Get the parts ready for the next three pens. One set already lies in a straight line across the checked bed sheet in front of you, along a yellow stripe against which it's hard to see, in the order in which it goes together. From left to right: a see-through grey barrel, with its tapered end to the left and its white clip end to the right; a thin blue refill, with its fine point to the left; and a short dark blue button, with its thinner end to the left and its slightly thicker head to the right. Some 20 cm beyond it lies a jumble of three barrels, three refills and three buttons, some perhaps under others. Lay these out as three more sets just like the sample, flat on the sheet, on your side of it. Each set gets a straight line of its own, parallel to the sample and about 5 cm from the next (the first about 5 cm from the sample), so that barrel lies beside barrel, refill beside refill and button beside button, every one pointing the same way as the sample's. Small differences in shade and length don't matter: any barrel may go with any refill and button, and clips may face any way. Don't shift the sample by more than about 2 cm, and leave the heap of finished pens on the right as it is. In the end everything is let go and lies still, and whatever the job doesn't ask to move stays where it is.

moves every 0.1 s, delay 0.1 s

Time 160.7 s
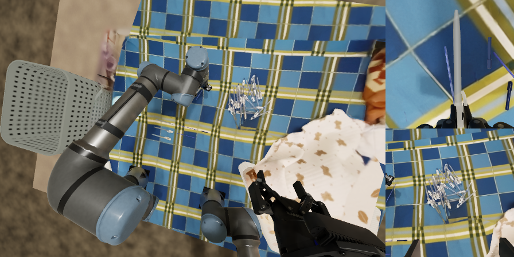C598 R544587219514586549596500472088 L490683302500600500429500570011

L440501403500533500490
L439501401500534500490
L439502401500534500490
L439502401500534500490
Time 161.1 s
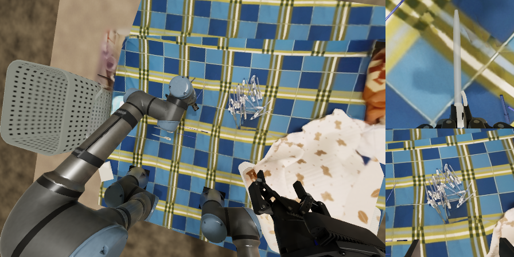C598 R544587219514586549596500472088 L475683279500600500451500587011

L439502401500534500490
L439502401499534500490
L439504401499534500490
L439506401499534500490
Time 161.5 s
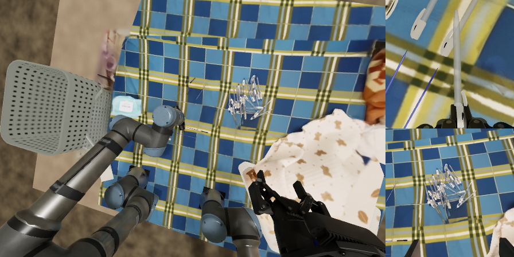C598 R544587219514586549596500472088 L458683253500600500481500598011

L440511402500534500490
L441515403500533500490
L448520413500530500490
L454523423500527500490
